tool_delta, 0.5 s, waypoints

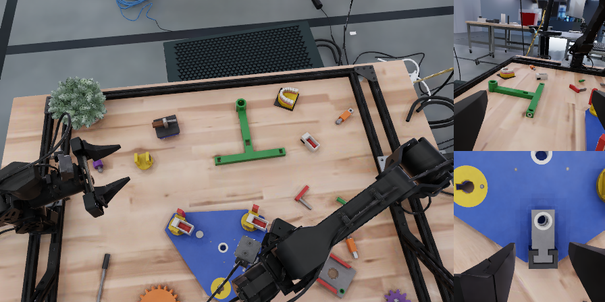R 64 806 88, -20 97 10, 43 0 90, 43. L -246 699 286, 92 3 39, 39 -8 -92, 80. Camera 884, -1 91 41, 100 2 0

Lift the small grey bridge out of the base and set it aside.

R501504545500501500499 L500500500
